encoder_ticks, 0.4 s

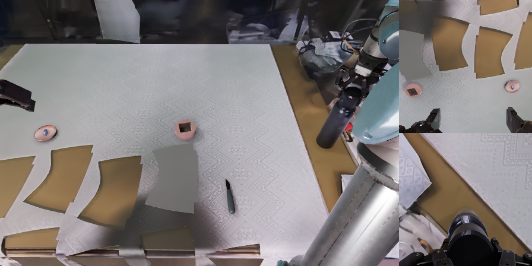R joints 63 -69 80 -101 -90 18, 630 -502 223, 0 0 -100, 70 72 0, 57. L joints 73 -127 113 -103 -82 -14, 369 390 423, 48 -1 -88, 2 100 0, 88. Camera 3 -4 760, 66 1 -75, 1 -100 0
2767,1268,2958,898,1027,2252,57,2874,600,3330,877,1111,1885,88

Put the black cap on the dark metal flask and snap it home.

2767,1270,2963,895,1027,2251,17,2874,600,3330,877,1111,1885,88
